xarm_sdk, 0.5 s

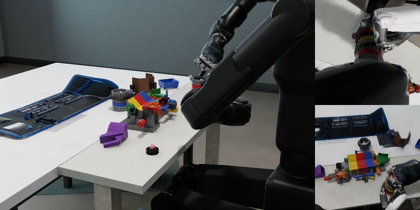R 378 -92 111, 28 21 -94, -60 80 0, 55, tips -34 78 169, -36 151 179, -33 94 115, -52 95 113, -70 99 108. L 372 -85 40, 98 5 -17, 5 -100 0, 78, tips 2 75 166, 4 168 178, 14 99 111, 32 102 111, 50 107 111. Camera -226 1169 466, 50 -81 -30, -85 -53 0
right.set_servo_cartesian([378.3, -91.5, 110.6, -180.0, 20.3, -143.0])
right.set_gripper_position(547)
right.move_thumb(-33.5, 78.4, 169.2)
right.move_index(-36.3, 151.1, 179.2)
right.move_middle(-33.2, 93.7, 115.2)
right.move_ring(-51.9, 94.7, 112.6)
right.move_little(-70.2, 98.7, 108.5)
left.set_servo_cartesian([372.4, -85.4, 40.4, 179.1, -80.3, 3.8])
left.set_gripper_position(774)
left.move_thumb(2.4, 75.4, 166.5)
left.move_index(4.1, 168.5, 177.6)
left.move_middle(13.5, 99.0, 111.3)
left.move_ring(32.1, 102.1, 110.7)
left.move_little(49.7, 107.2, 110.6)

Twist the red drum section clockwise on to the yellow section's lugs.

right.set_servo_cartesian([377.3, -92.4, 108.6, -179.9, 19.9, -143.0])
right.set_gripper_position(109)
right.move_thumb(-33.5, 78.3, 169.2)
right.move_index(-36.3, 151.0, 179.2)
left.set_servo_cartesian([375.8, -85.0, 41.5, 178.4, -80.4, 4.5])
left.set_gripper_position(102)
left.move_thumb(2.9, 81.6, 165.9)
left.move_index(5.0, 155.3, 178.9)
